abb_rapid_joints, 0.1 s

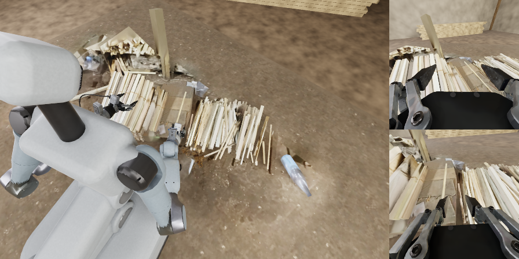R joints -76 72 2 102 18 -21 18, 461 -80 197, 82 19 -54, 22 -98 -1, 43. L joints 102 -73 -34 -128 -13 12 0, 422 222 396, 96 -13 -25, -14 -99 -2, 101. Camera -112 -439 1290, 46 21 -86, 41 -91 0
T_ROB_R: MoveAbsJ [-76.3,72.2,1.9,101.5,18.4,-21.1,18.0], vmax, fine, tool0;
T_ROB_R: g_MoveTo 42.5;
T_ROB_L: MoveAbsJ [102.2,-73.5,-33.8,-128.2,-12.8,11.7,0.2], vmax, fine, tool0;
T_ROB_L: g_MoveTo 101.4;

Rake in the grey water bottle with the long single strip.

T_ROB_R: MoveAbsJ [-74.8,73.4,-2.0,95.5,14.8,-14.2,17.8], vmax, fine, tool0;
T_ROB_R: g_MoveTo 42.6;
